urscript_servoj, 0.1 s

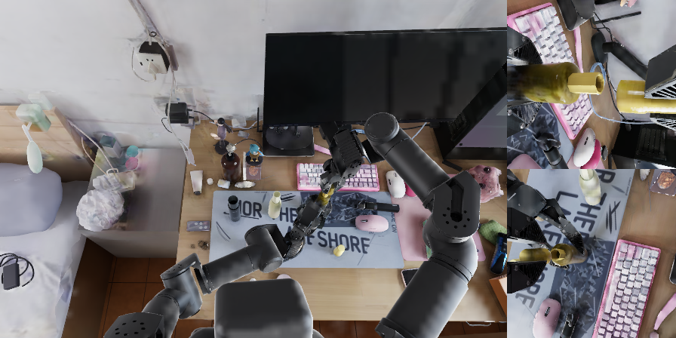R joints -105 -41 107 -69 -163 76 -60, 487 -240 253, 1 0 -100, 25 -97 1, 22. L joints -35 1 -70 -77 41 18 31, 501 -240 107, 75 -54 -38, -59 -81 0, 41. Camera 38 7 1233, 46 0 -89, 1 -100 0
servoj([-1.8393, -0.7186, 1.8717, -1.2011, -2.8372, 1.3259, -1.0398]) # right
rq_move(203) # right
servoj([-0.6195, 0.0140, -1.2265, -1.3451, 0.7087, 0.3227, 0.5428]) # left
rq_move(157) # left

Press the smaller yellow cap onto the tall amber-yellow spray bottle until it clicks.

servoj([-1.7997, -0.6751, 1.8395, -1.1252, -2.7742, 1.3545, -0.9903]) # right
rq_move(236) # right
servoj([-0.6185, 0.0140, -1.2265, -1.3460, 0.7075, 0.3228, 0.5441]) # left
rq_move(190) # left
